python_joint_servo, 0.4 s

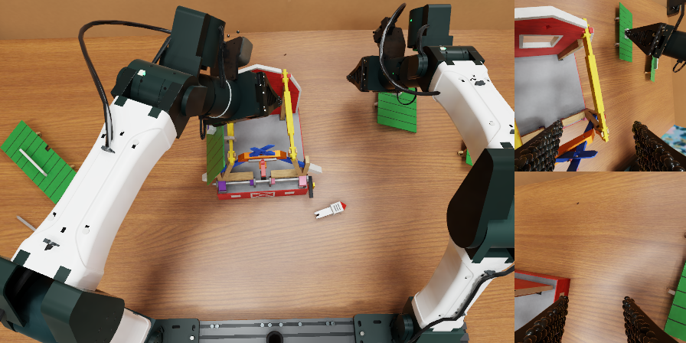R joints -1 118 97 -37 -22 1, 517 -202 150, 49 36 -80, 15 -93 -33, 43. L joints -21 100 96 -52 27 -27, 381 22 270, 31 -60 -74, -16 -80 58, 59. Camera 67 33 789, 35 0 -94, -2 -100 0
right.servo_j([-0.017, 2.063, 1.689, -0.646, -0.392, 0.020])
right.gripper.move(0.043)
left.servo_j([-0.372, 1.748, 1.674, -0.902, 0.463, -0.465])
left.gripper.move(0.059)

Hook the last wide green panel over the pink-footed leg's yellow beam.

right.servo_j([-0.102, 2.144, 1.716, -0.592, -0.299, 0.041])
right.gripper.move(0.042)
left.servo_j([-0.372, 1.761, 1.705, -0.899, 0.452, -0.471])
left.gripper.move(0.060)
